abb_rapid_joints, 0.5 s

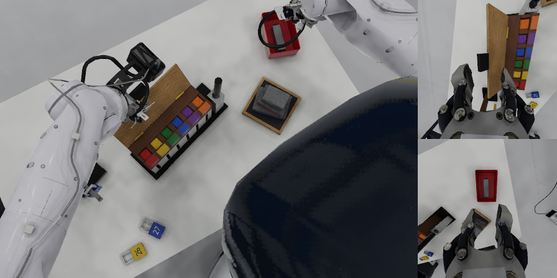R joints -27 -54 59 -82 -53 42 84, 529 -348 207, 32 -13 -94, -40 -92 -1, 42. L joints -27 -67 28 -67 15 -27 -32, 556 70 220, 25 -36 -90, -96 -24 -18, 58. Camera 260 71 1023, 16 -10 -98, -54 -84 0
T_ROB_R: MoveAbsJ [-27.4,-54.1,59.3,-81.5,-52.7,41.5,83.5], vmax, fine, tool0;
T_ROB_R: g_MoveTo 42.1;
T_ROB_L: MoveAbsJ [-27.0,-67.1,28.1,-67.4,14.9,-26.8,-31.6], vmax, fine, tool0;
T_ROB_L: g_MoveTo 57.7;

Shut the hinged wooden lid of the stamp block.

T_ROB_R: g_MoveTo 42.0;
T_ROB_L: MoveAbsJ [-22.6,-71.4,28.8,-62.1,16.8,-25.9,-28.9], vmax, fine, tool0;
T_ROB_L: g_MoveTo 56.3;
